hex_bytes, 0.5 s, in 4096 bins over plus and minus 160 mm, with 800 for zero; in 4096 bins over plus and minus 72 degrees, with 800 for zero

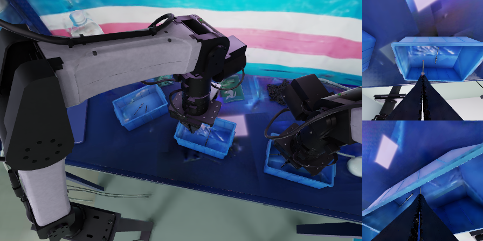R 211 534 154, 0 100 1, 61 1 -79, 3. L -21 481 225, -10 98 -15, 91 3 -40, 2. Camera 550, -10 88 46, 99 11 0

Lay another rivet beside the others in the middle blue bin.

800800800800800800FFF8007F67FB8047FA802FF5
